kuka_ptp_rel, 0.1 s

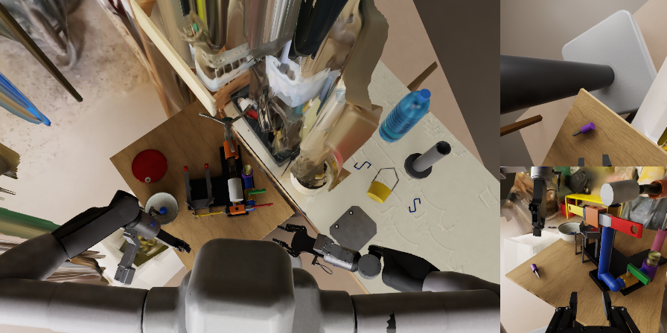R joints 31 83 -101 -119 31 -36 2, 202 -87 71, 34 91 -26, 94 -35 0, 31. L joints -63 85 98 -123 64 -59 -10, 157 193 40, -25 -48 -84, 26 80 -54, 23. Camera 46 10 1223, 30 -1 -95, 3 -100 1

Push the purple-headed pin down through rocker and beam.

R: GRIP(31.6)
L: PTP_REL {A1 0.33, A2 -1.57, A3 0.25, A4 -1.94, A5 4.92, A6 -0.09, A7 -0.19}
L: GRIP(23.8)
